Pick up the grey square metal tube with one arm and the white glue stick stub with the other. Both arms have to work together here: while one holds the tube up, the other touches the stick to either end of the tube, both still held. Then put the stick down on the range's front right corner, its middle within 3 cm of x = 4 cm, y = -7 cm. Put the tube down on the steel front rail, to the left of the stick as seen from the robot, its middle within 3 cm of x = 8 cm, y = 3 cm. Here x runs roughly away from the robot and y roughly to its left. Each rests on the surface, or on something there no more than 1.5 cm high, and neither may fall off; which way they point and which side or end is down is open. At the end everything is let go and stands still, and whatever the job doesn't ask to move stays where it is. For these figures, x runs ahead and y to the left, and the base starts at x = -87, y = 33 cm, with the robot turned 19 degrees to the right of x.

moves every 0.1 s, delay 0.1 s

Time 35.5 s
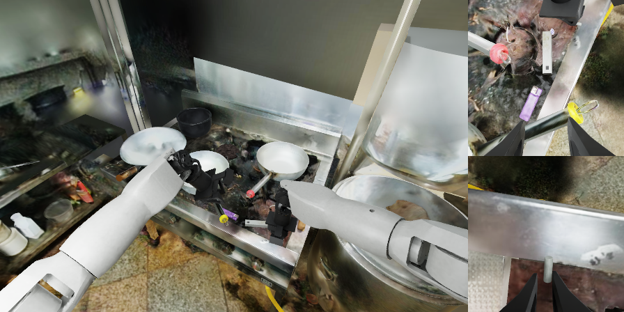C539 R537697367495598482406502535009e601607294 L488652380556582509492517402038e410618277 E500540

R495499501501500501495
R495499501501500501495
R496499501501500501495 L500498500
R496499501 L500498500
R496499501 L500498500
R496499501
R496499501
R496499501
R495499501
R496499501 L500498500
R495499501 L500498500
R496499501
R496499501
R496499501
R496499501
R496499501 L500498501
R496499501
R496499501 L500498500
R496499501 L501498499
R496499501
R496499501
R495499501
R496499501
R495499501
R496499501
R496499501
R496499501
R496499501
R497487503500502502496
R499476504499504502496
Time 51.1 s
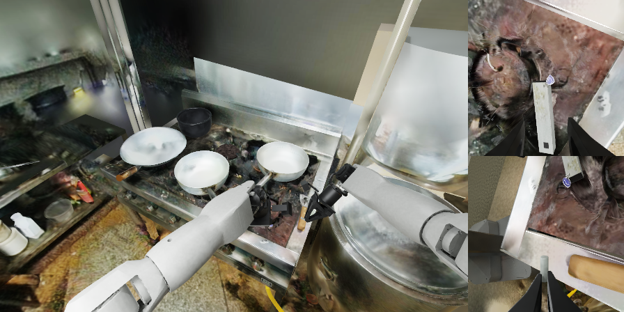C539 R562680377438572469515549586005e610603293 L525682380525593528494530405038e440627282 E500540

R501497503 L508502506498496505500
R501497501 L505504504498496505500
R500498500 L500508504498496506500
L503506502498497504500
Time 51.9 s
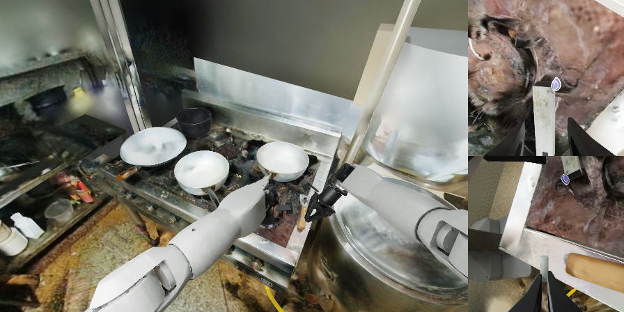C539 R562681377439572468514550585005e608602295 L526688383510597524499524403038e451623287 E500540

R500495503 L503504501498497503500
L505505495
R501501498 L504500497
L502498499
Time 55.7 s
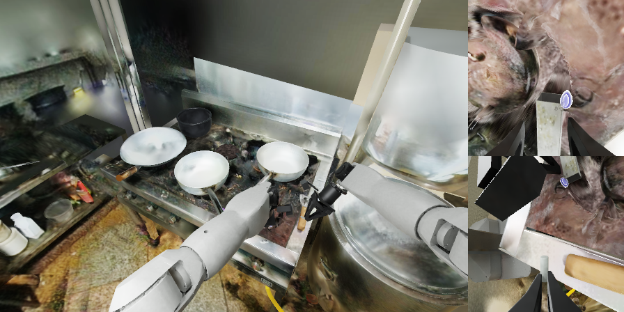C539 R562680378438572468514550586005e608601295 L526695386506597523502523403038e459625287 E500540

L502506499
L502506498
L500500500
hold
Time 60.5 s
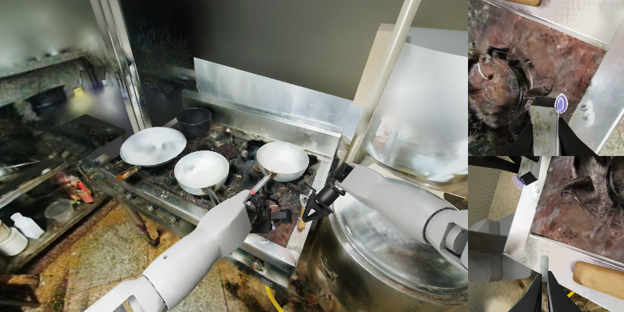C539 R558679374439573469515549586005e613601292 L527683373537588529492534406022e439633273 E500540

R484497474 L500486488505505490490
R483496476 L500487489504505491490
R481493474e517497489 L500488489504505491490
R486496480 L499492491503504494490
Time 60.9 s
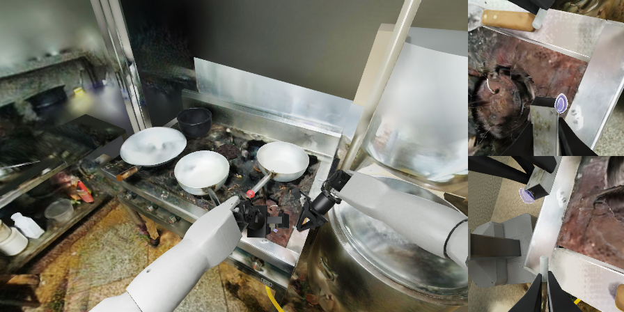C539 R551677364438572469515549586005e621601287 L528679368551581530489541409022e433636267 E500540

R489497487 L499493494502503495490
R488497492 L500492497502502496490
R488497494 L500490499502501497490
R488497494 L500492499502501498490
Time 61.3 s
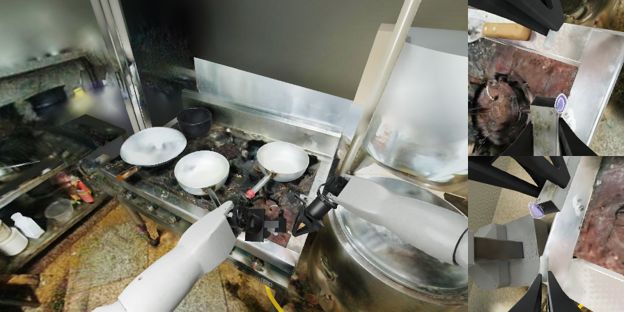C539 R546677359439573469515549586005e624601285 L527678366556577530488543410022e430637264 E500540

R490498496 L500492499502501497490
R492498497 L500492500501501497490
R492498499 L499494501
R492498500 L500494502
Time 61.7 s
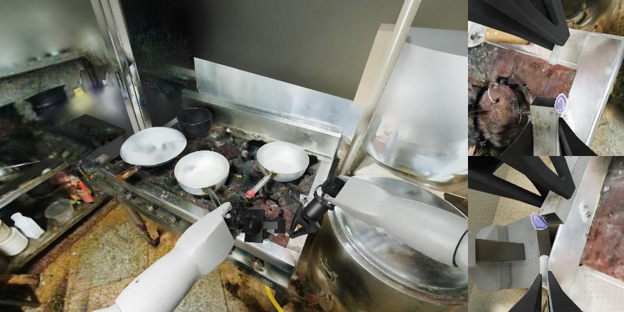C539 R544676358439573469515550586005e624602285 L528678365559575530488544411022e429638262 E500540

R491499502 L500494502
R492499501 L500493502
R495498501 L500495502
R499498501 L500496501
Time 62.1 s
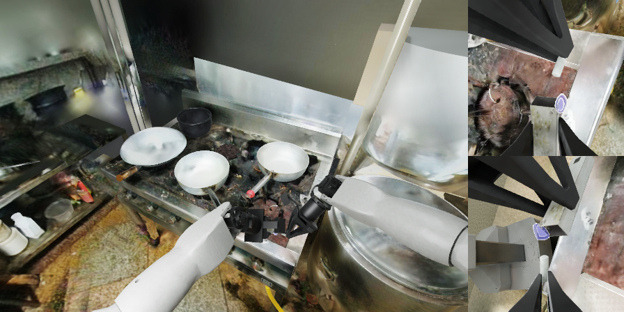C539 R541676358439572468514550586005e623602285 L527677365559575530488544411022e429638262 E500540

R499498501 L500497500
R499498500 L500497500
L500497500
R500498501 L500498500
hold
hold
hold
L500498500
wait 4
L500498500
hold
hold
hold
R499498499
hold
hold
hold
L500498501
hold
R498498502
R496498504
R496498503
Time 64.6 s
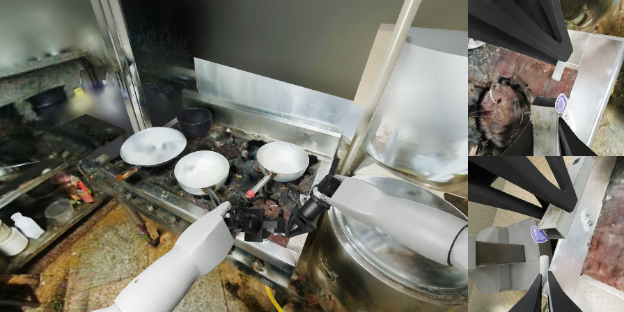C539 R541676358439572468514550586005e623602285 L528677365559575530488544411021e429638262 E500540

R494498503
R493497504
R495497503
R494496503
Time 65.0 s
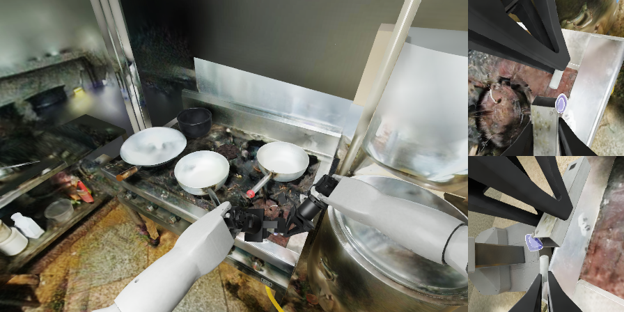C539 R539677359439572468515550585005e621603286 L528677365559575530488544411021e429638262 E500540

R494497504 L500498500
R493497504
R492497503
R492497503 L501498499
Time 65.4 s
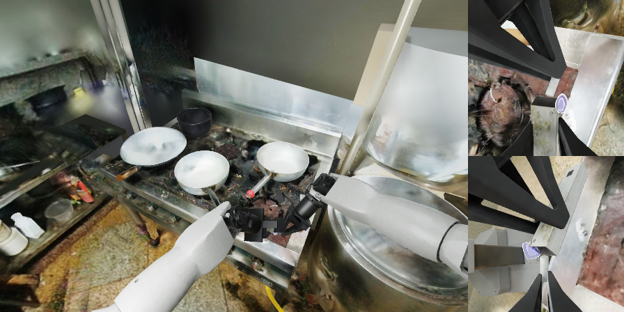C539 R537677361439572468515550585005e619603287 L527677365559575530489544411021e429638262 E500540

R491497503 L501498499
R493497502 L501498499
R495497501 L503497499
R497497501 L503497498
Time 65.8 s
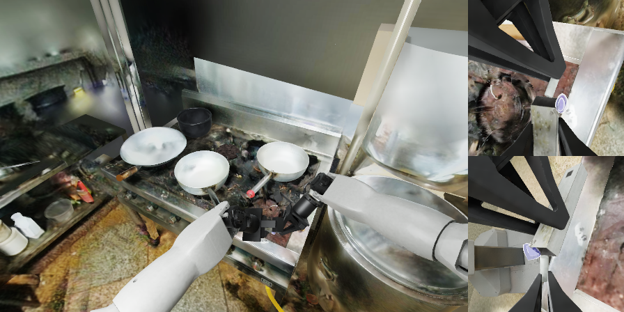C539 R536677361439572468515550585005e618603288 L526677366558575530489544411021e428638262 E500540

R497497501 L503498498
R497497500 L503498498
R497497500 L503497498
R498498501 L503497498
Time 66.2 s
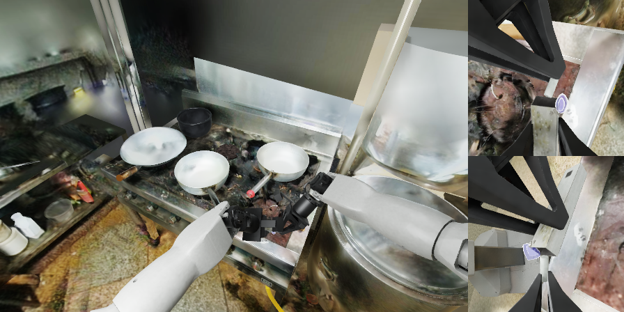C539 R536677362439573468515550585005e618603288 L526677366558575531489545411021e428638262 E500540

R499498501 L503498498
R498498500 L502498498
R499498500 L502497498
R499498500 L503497499
R510501495502500499496 L503497499
R520504490504501498496 L502498498
R523512485509503495496 L502498498
R523520484512506492496
R521526481513506490496 L496498504
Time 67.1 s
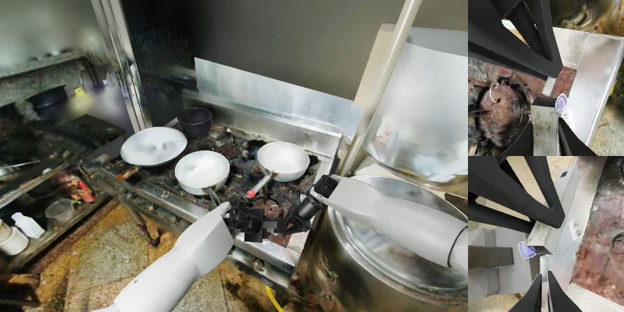C539 R538678361441578479519539590005e624603284 L528677364560575529488544411021e429638262 E500540

R519527478513506490496 L492501505
R517526479514506490496 L492502504
R517524480514506490496 L494501503
R517524482511505491496 L496499503
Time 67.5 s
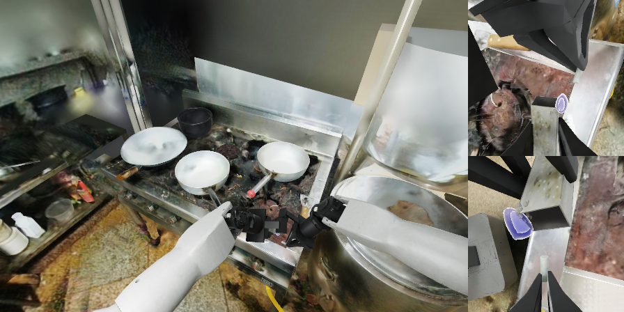C539 R543688356451587503531514594005e632606273 L529676364560574529488545411021e429638262 E500540

R514524483509503493496 L496499502
R511520489505502496496 L497500502
R508515493 L498500501
R507508496
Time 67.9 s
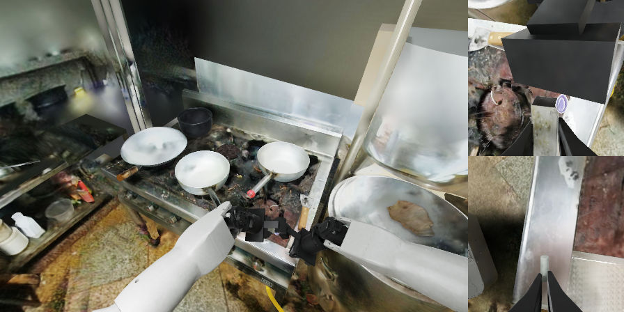C539 R545696351458589516536500593005e635610266 L528676365560574530488545411021e429638262 E500540

R506503499 L500498500
R508502499499500498521 L500498500
R508501500500501498521 L500498500
R508501499500501498517 L500498500
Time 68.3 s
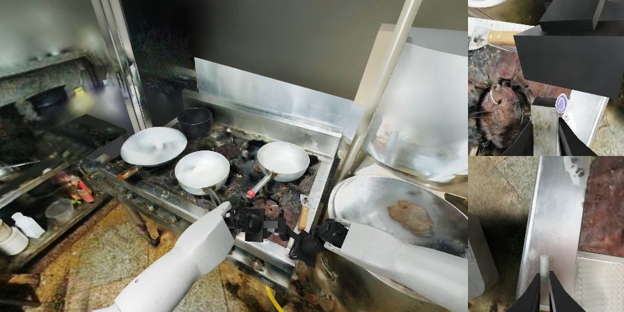C539 R546696351458589516536500593015e635610266 L528676365560575530488545411021e429638262 E500540

R506502497 L500498500
R505501498 L500498500
R503500499 L500498500
R502500499
R510490496 L500499500500500501490
R517479493
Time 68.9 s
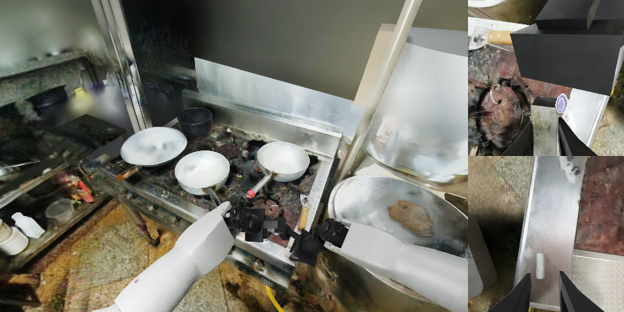C539 R546697351458589517536500593024e635610266 L528676365560575530488545411021e429638262 E500540

R527474490 L501503498499502505490
R531473490 L502507496499504509490
R525480492 L502505498499504508490
R524481491 L503504500499503509490
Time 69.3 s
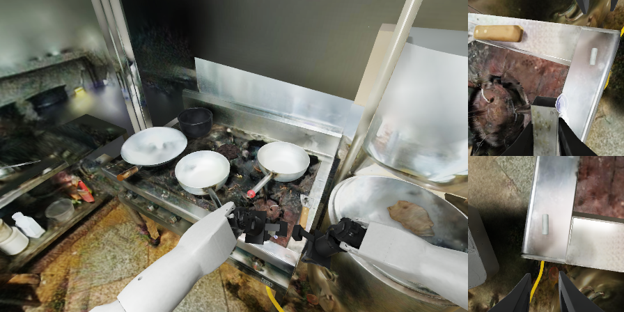C539 R556690347460590516537500593024e644604260 L528680363554580527482542411021e429637265 E500540

R526480489 L503509499498504512490
R523479488 L506508497498505512490
R529480489 L508508497498506512490
R530479488 L506510497498506514490
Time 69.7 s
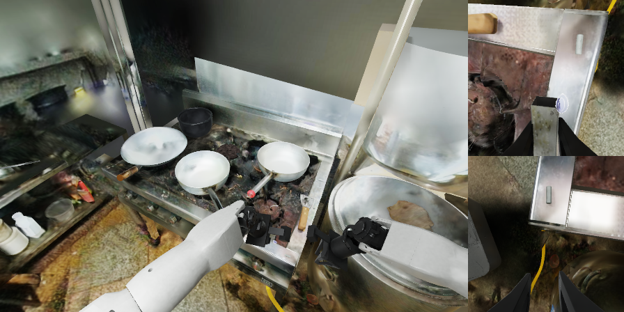C539 R565683342460590516537500593024e651598254 L527685362542588521471536411021e431634270 E500540

R523484491 L505506499499504511490
R515487494 L507506499499504511490
R509490495 L505511497498506515490
R504492496 L506514497498506514490
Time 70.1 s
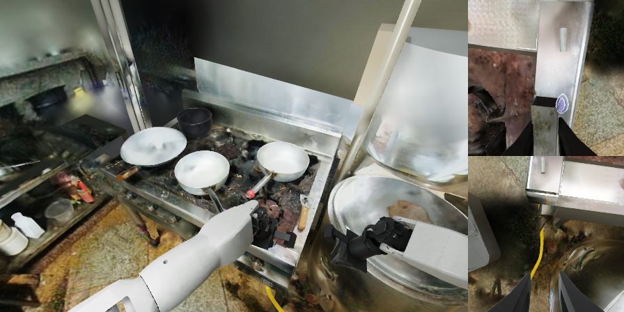C539 R575679339461590517538499593024e657592249 L527690360526595517459527413021e435631275 E500540

R501494499 L509510499499504510490
R500496501 L506508501499502505490
R498496501 L503507501
R498496501 L502503500
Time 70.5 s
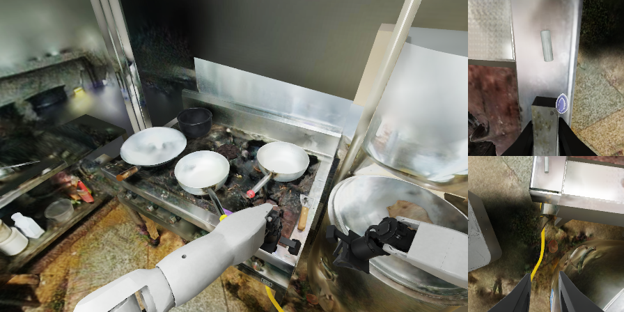C539 R575678338460590517537499593024e658591248 L529696360515598514452519414021e441629279 E500540

R499497501 L502501499
R499497501 L502500499500500500523
R499497501 L502500499500500500523
R500498500 L502500499500500500521
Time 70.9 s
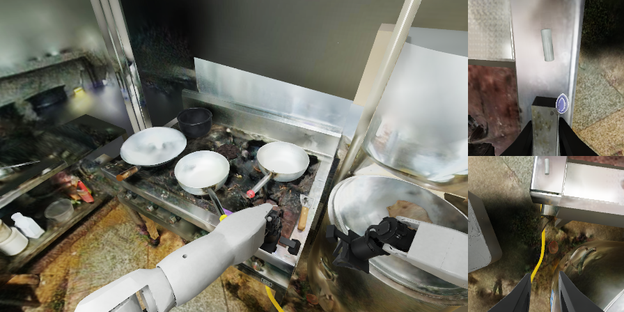C539 R575678338460590517537500593024e658591248 L529696360515598514452519414031e441629279 E500540

L502499499
R500498500 L502499499
L502499499
L502499499
L501486499
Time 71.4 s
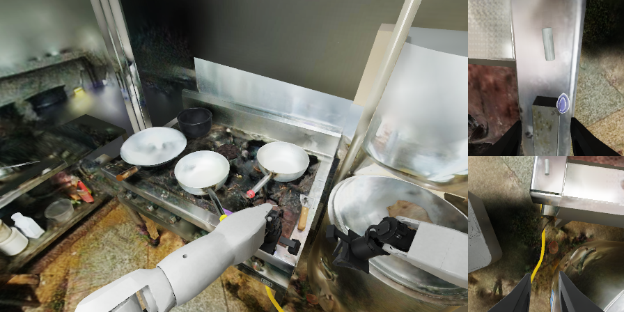C539 R575678338460590517537500593024e658591248 L529696360515598514452519414043e441629280 E500540

L500472500
L499462500
L498459505
L494467506
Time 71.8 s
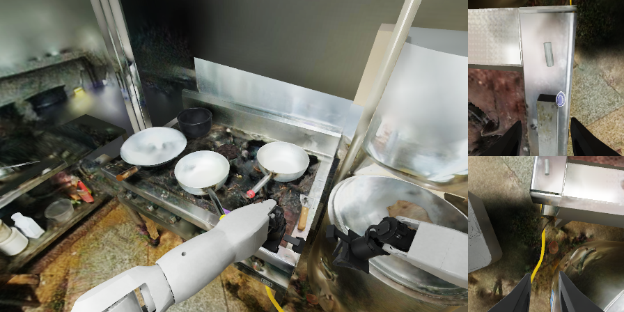C539 R575678338460590517537500593024e658591248 L531688358515598513452519415043e440628281 E500540

L495474504
L496478501
L496480501
L496482502
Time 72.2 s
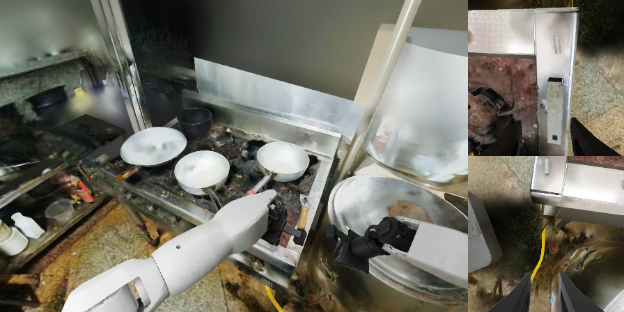C539 R575678338460590517537500593024e658591248 L530679359515598513452519414043e438625283 E500540

L496485503
L496488502
L497488502
L496488502
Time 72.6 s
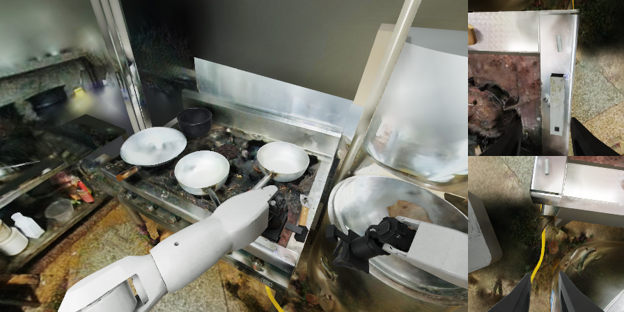C539 R575678338460590517537500593024e658591248 L531676359515598514452519415043e437624284 E500540

L496487503
L496488502
L496491502
L496494502
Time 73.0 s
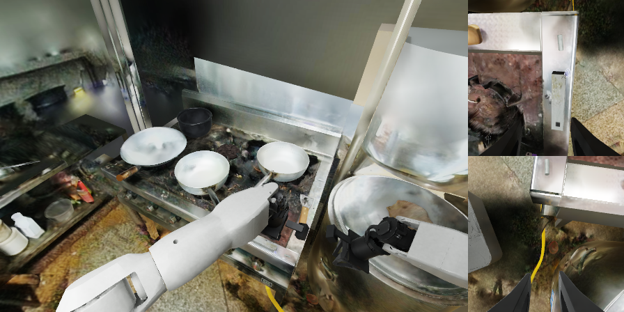C539 R575678338460590517537500593024e658591248 L531673359515598514452519415043e437623285 E500540

L496495502
R500498501 L496496502
L497496502
L498497500
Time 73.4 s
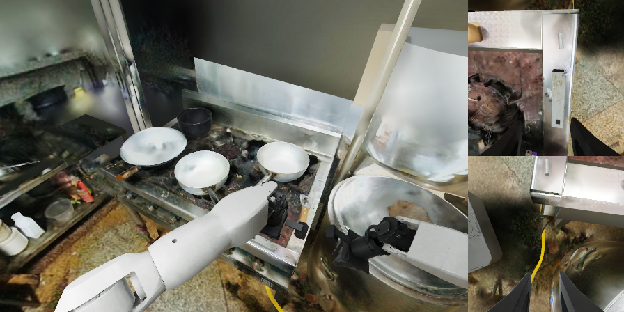C539 R575678338460590517537500593024e658591248 L530672360515598514452519414043e437623285 E500540

L499497500
L500498500
hold
hold
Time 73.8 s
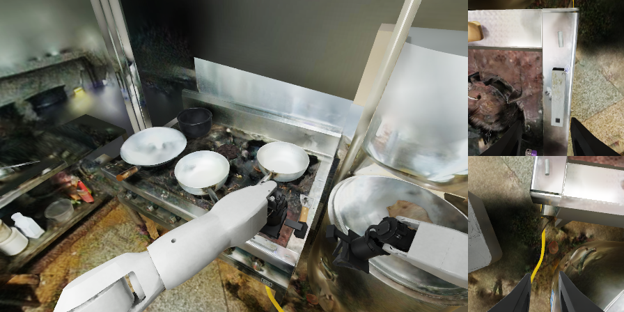C539 R575678338460590517537500593024e658591248 L530672360515598514452519414043e436623285 E500540

hold
hold
hold
hold
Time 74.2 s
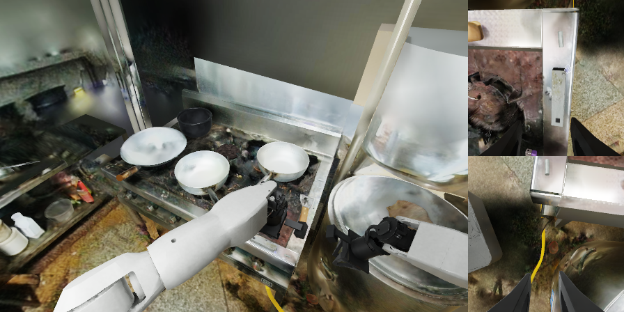C539 R575678338460590516537500593024e658591248 L530672360515598514452519414043e436623285 E500540

hold
hold
hold
hold
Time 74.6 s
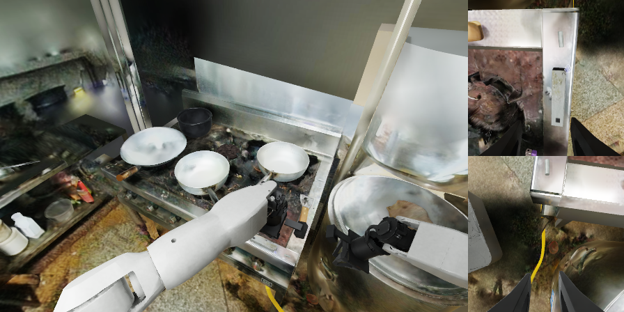C539 R575678338460590516537500593024e658591248 L530672360515598514452519414043e436623285 E500540

hold
hold
L500498500
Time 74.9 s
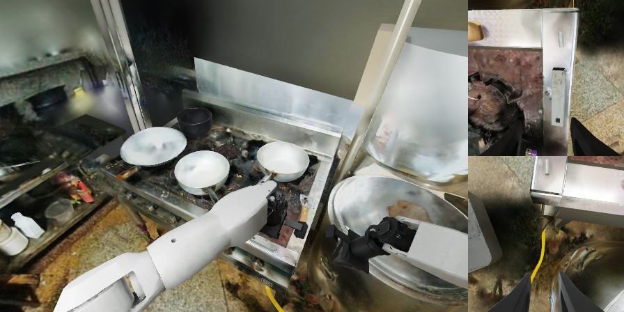C539 R575678338460590516537500593024e658591248 L530672360515598514452519414043e436623285 E500540

hold
hold
hold
hold
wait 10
done
